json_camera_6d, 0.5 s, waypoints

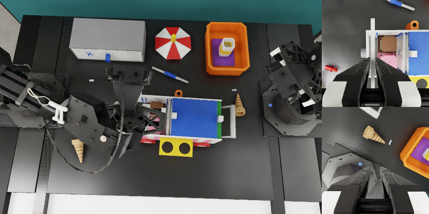R 309 -60 598, -18 25 95, -47 -87 14, 17. L -63 2 570, 3 -27 96, 100 8 -1, 6. Camera 791, 1 -26 -97
{"right": {"position": [0.309, -0.060, 0.598], "rotation": [-0.863, 0.423, -0.278, -0.471, -0.871, 0.137], "gripper": 0.017}, "left": {"position": [-0.063, 0.002, 0.570], "rotation": [0.076, -0.959, -0.272, 0.997, 0.082, -0.011], "gripper": 0.006}}

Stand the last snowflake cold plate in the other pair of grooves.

{"right": {"position": [0.308, -0.060, 0.598], "rotation": [-0.856, 0.438, -0.276, -0.485, -0.864, 0.132], "gripper": 0.017}, "left": {"position": [-0.058, 0.012, 0.584], "rotation": [0.069, -0.963, -0.261, 0.997, 0.078, -0.023], "gripper": 0.000}}
